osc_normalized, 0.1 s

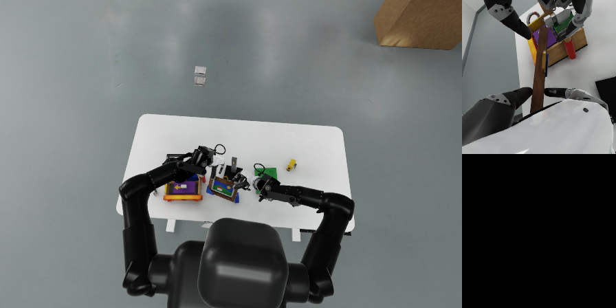R 367 3 165, -12 83 -54, 84 -21 -50, 14, tips -19 119 199, -20 161 220, -32 110 174, -53 115 167, -72 125 156. L 399 65 186, -52 -18 -84, 82 -37 -43, 34, tips 30 112 190, 32 181 200, 39 126 148, 60 131 142, 82 134 135. Camera 37 5 1247, 41 0 -91, 4 -100 1

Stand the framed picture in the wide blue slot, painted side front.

[-0.008, 0.006, 0.000, -0.001, 0.006, 0.004, 1.00, 0.000, 0.000, 0.000, 0.000, 0.000, 0.000, 0.000, 0.000, 0.000, 0.000, 0.000, 0.000, 0.000, 0.000, 0.000, 0.000, -0.001, -0.004, -0.002, 0.003, 0.001, 0.06, 0.000, 0.000, 0.000, 0.000, 0.000, 0.000, 0.000, 0.000, 0.000, 0.000, 0.000, 0.000, 0.000, 0.000, 0.000]
